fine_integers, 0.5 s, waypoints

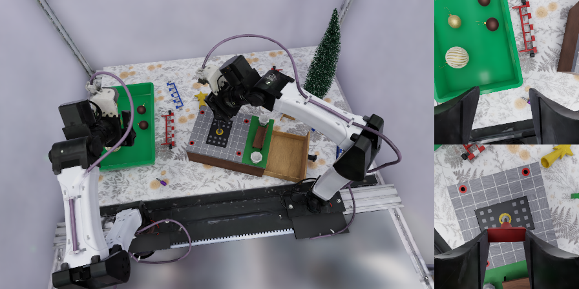R 286 0 234, 41 55 -73, 82 -58 3, 42. L 233 304 250, 74 -14 -66, -18 -98 1, 63. Camera -167 44 881, 46 -3 -89, -11 -99 -2
28636,28,23383,-23568,-12345,-9478,4189,23295,30353,25035,27785,-2429,12498,6339

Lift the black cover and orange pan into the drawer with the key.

28927,-1270,22833,-28303,-4408,-10952,0,23289,30354,25050,27783,-2430,12508,6406
